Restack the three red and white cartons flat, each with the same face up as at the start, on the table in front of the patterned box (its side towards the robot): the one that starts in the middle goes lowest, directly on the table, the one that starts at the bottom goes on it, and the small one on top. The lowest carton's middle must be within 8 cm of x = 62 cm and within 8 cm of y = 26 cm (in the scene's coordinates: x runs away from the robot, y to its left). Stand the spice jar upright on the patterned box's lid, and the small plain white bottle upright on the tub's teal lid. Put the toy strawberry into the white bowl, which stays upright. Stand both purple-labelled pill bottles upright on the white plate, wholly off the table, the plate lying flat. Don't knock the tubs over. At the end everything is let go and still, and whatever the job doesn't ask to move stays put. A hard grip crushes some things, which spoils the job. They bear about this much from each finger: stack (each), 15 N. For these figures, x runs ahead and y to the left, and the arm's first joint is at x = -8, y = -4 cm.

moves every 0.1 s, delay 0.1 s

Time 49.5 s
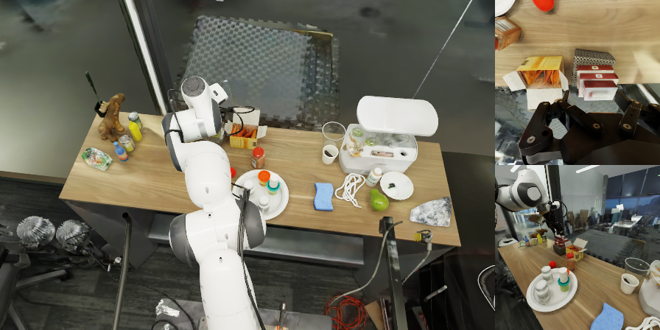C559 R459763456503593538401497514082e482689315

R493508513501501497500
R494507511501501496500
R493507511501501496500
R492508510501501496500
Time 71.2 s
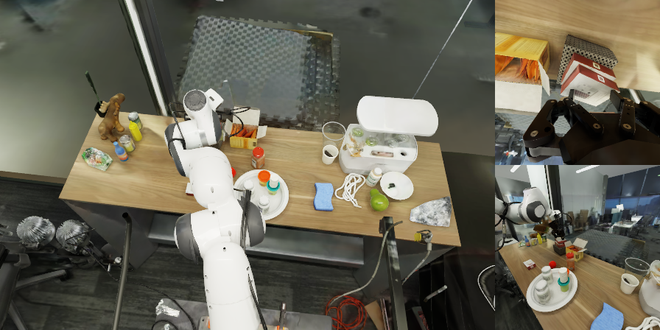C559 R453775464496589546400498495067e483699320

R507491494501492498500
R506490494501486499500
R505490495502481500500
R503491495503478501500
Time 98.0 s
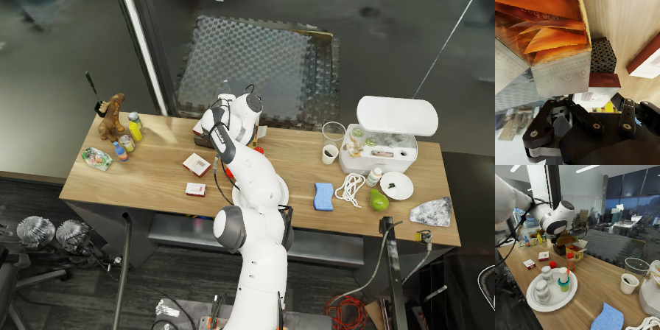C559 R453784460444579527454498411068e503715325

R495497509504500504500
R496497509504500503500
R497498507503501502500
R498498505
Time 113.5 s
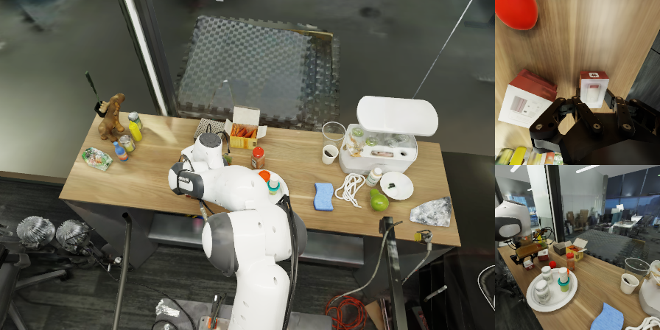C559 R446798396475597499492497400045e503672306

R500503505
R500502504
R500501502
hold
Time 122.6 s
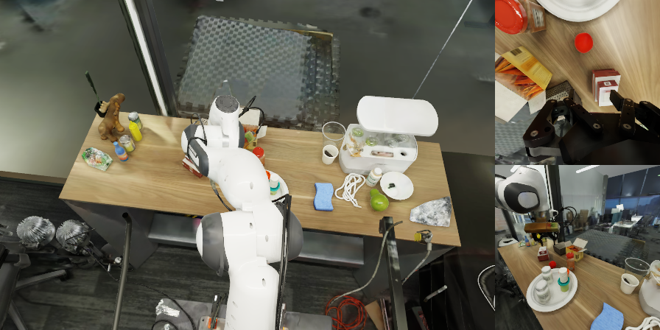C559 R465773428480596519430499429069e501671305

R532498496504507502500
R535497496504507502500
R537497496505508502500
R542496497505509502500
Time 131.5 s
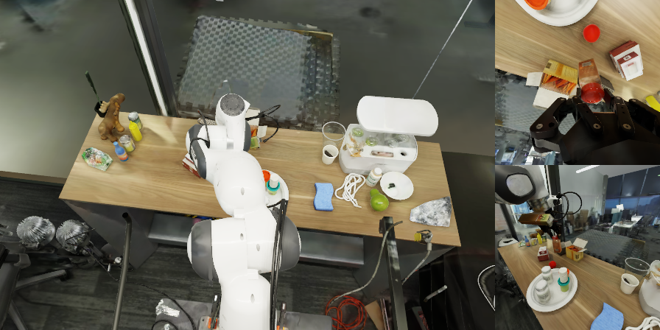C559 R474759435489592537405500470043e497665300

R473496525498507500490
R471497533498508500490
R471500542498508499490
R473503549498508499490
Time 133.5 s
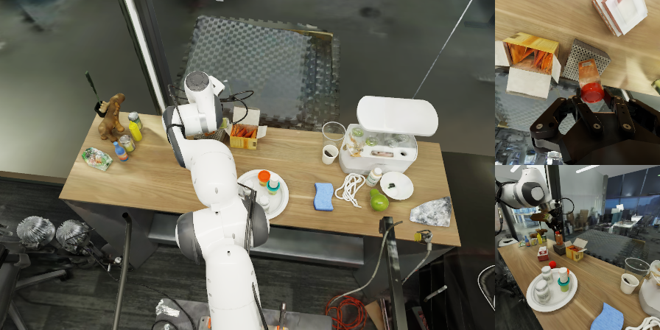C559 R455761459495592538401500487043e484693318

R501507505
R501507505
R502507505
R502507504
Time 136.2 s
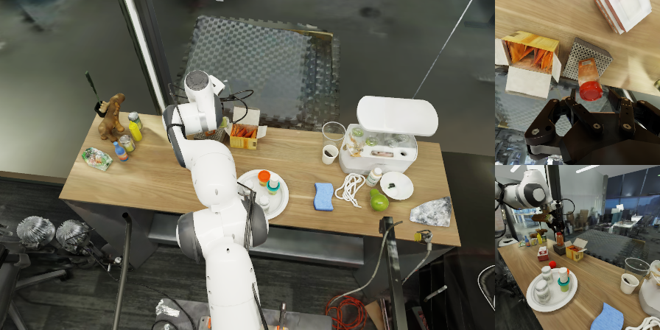C559 R456761461496593538401501487062e484695319

R515484468494493499500
R519498459492491499500
R519510452491490499500
R518520446490489500500
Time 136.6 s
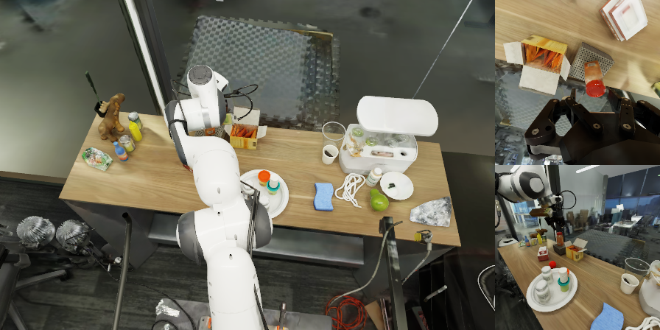C559 R460756457497593536401502485062e486689316

R517523443490488500510
R516522443491487501510
R515520443493487502508
R514519444494488502500
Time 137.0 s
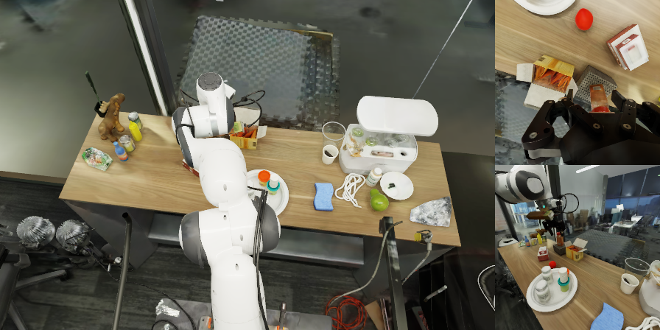C559 R468763444498597525403504475072e490680311

R514519445494488502500
R514519445494488502500
R512523448495488502500
R511527451495489502500
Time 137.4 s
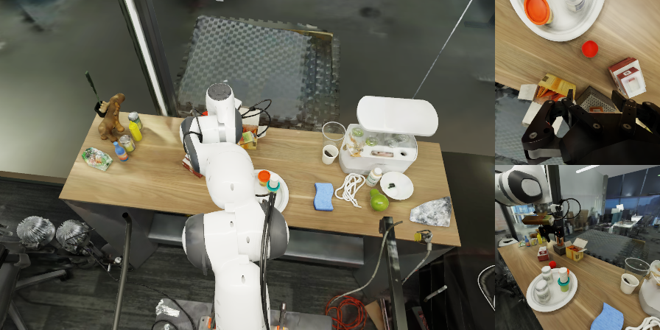C559 R474768433498598517406504467072e493673307

R509529455496490503500
R504521466498492503500
R500521475499493503500
R497519482501495504500
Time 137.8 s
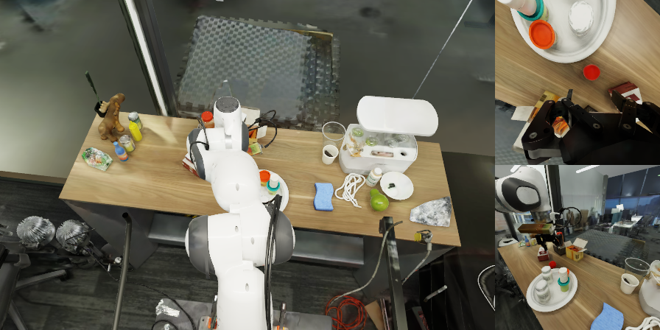C559 R480777421498599510409503459072e496669304

R495520486501495504500
R494519489501496504500
R495517491501496504500
R494513495502497504500
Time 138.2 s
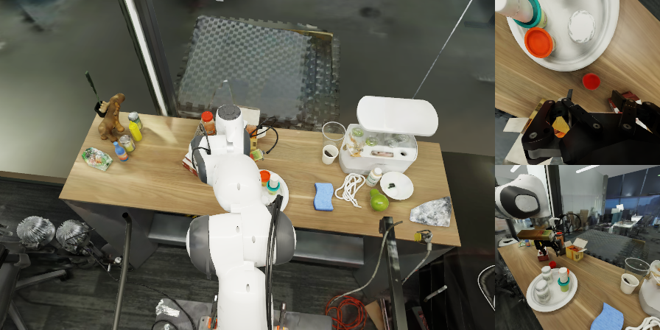C559 R481783417498600509410502457072e496669303

R493512497502497504500
R492512499502498504500
R492513500502498504500
R492514500502498504500
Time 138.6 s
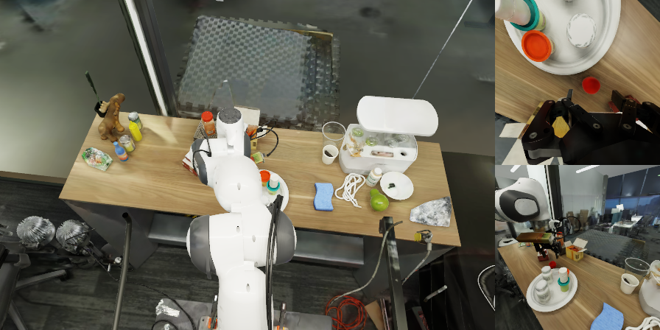C559 R482785416498600509410502457072e496669304

R492515501502498504500
R492513501502498504500
R493510501502498504500
R493507501502498504500
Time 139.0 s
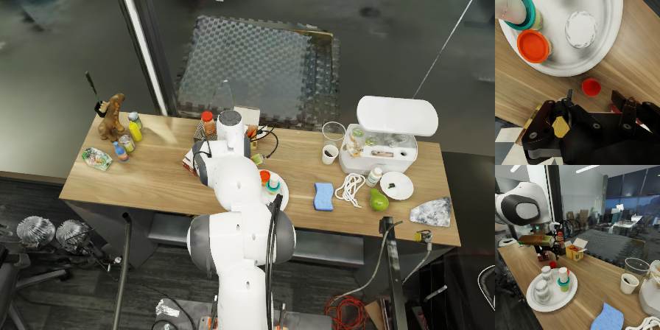C559 R482788416498600509410502457072e496670304

R493505501502498504500
R493504501502498504500
R493504501502498504500
R494504500502498503500
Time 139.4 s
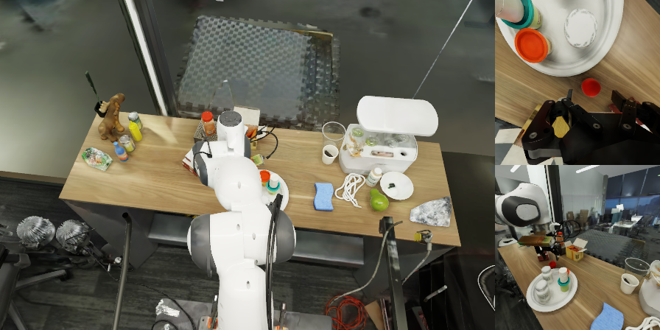C559 R481788416497600509410501457072e496671305

R496504500
R498502499
R499501500
R499499500
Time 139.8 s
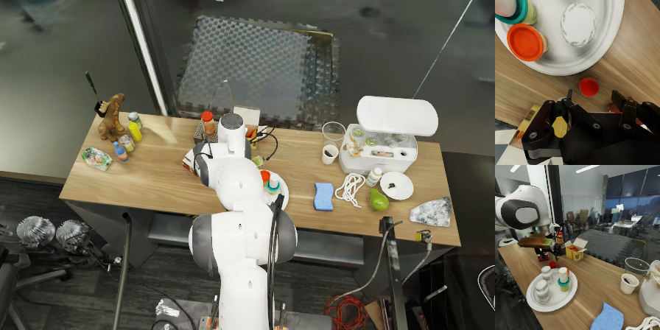C559 R480790416495599510411500455072e497671305

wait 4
R500505502
R499511504
R498518505
R498523506
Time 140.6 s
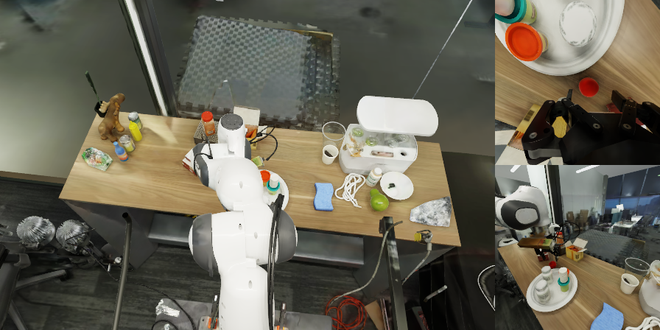C559 R480790416494599510411500455072e497671305

R498525506
R498523507
R498518507
R499513507
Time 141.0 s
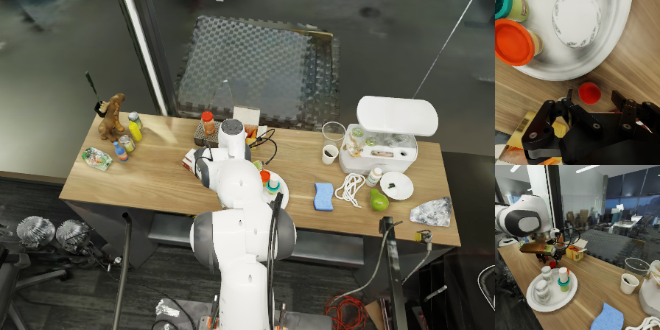C559 R479796416494599510411499455072e497673307

R499508508
R499505508
R499503507500500499460
R499502507500500499460
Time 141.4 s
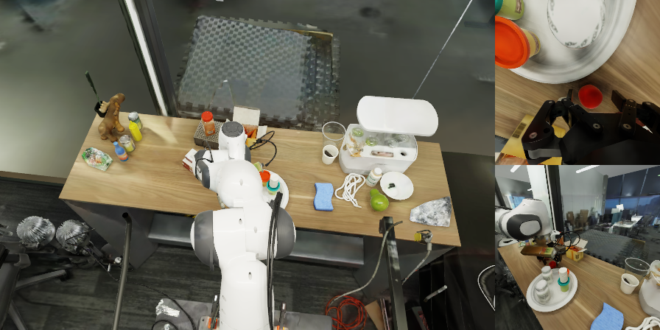C559 R479799416494599510411499455071e497675308

R499502507500500499460
R499502506500500499460
R499503505500500499460
R500503503500500499460
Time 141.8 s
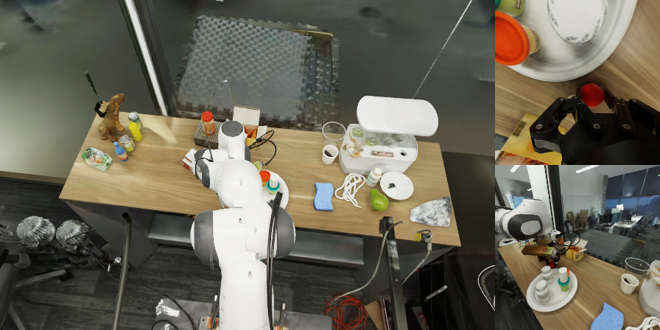C559 R479799417494599511411499455044e497675309

R501503501500500499460
R502503500499500499460
R503503499
R503503498
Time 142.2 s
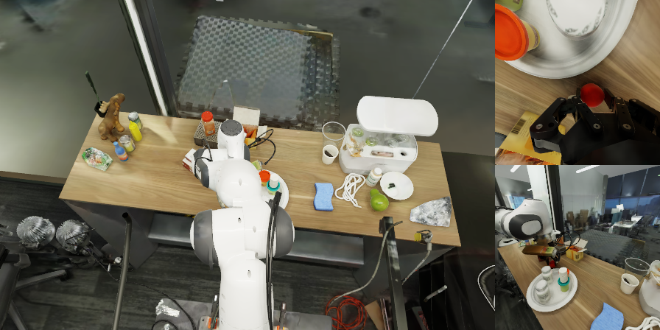C559 R478799418494599511411500455044e496676309

R503503498
R502503497
R503493497
R504484497499501499490
R509466494500505499490
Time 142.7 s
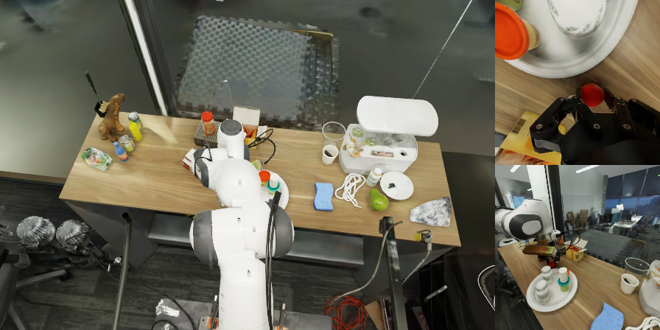C559 R479799418494599511411500455044e496676309

R513449491501508500490
R520435484502515500490
R526427476503520500490
R531429467503524500490
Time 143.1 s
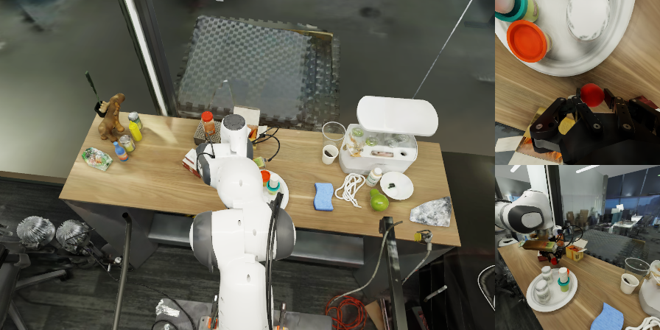C559 R484791420496599512407501463044e497672306

R532434460503526501490
R532440456503526501490
R532443455504526501490
R531445455504526501490
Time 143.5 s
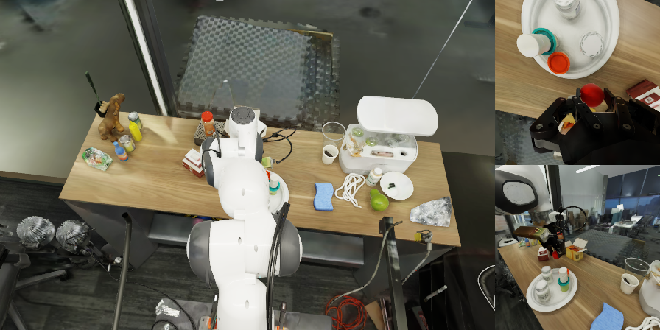C559 R495774416501599516401503487044e498662296

R531445455504526501490
R531445456504526501490
R531446456504526501490
R531446456504526500490
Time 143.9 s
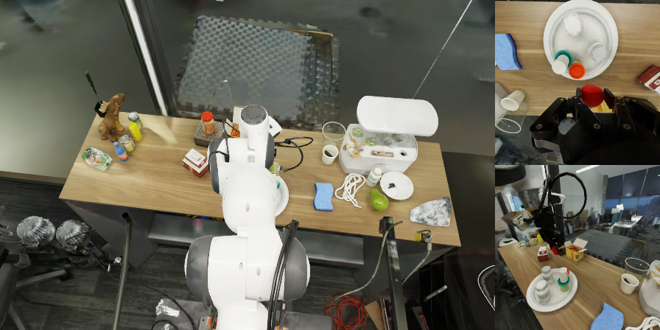C559 R506761409505598520401503514044e500655285

R530447457504526500490
R527451459504524501490
R524455461504523501490
R517464466503518501490
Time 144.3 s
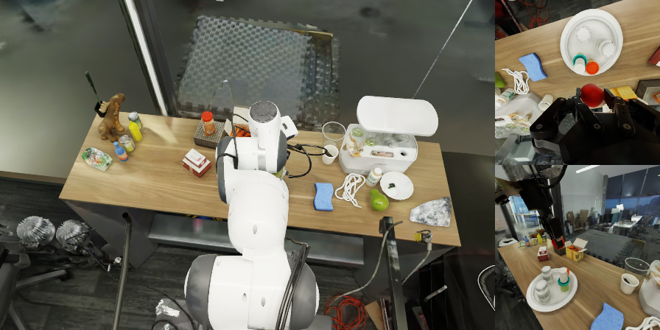C559 R518747402511597521408502539044e501650274

R512472470502514501490
R504482476501508501490
R500489480501504501490
R497494483
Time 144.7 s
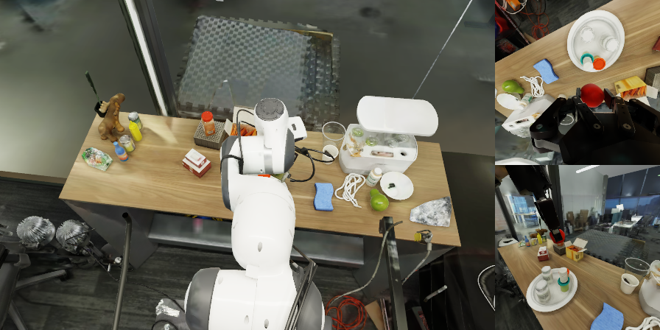C559 R523740398513597521414501551044e502648268

R497495484
R497495485
R497494486
R497493487
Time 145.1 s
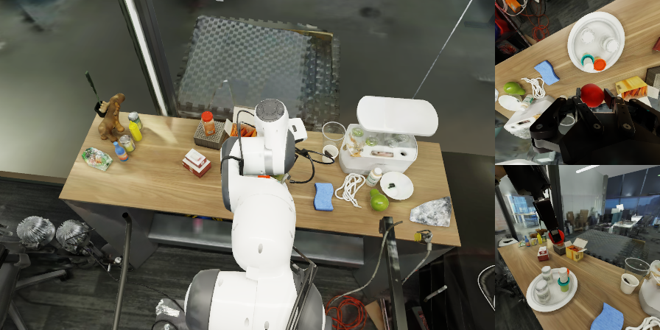C559 R523740397513597521414501552044e503647267

R497494490
R497496494
R498498498
hold
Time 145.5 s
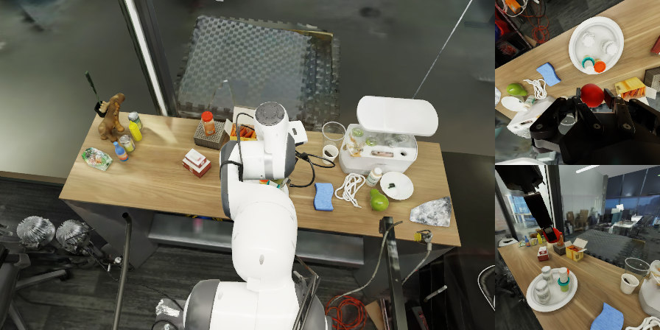C559 R522738393513597522414500552044e503646263

R501502504
R501502504
R501502505
R501502505
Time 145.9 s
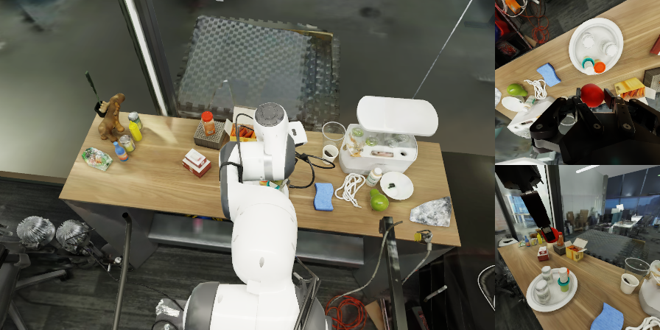C559 R522738393513597522414500552044e503646262

R501502505
R501502505
R501501505
R501500505
R501499505
R501498504
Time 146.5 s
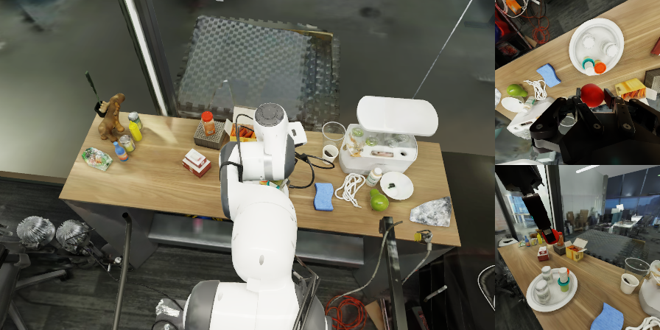C559 R522739393513597521414500552044e503646263

R500499503
hold
hold
hold
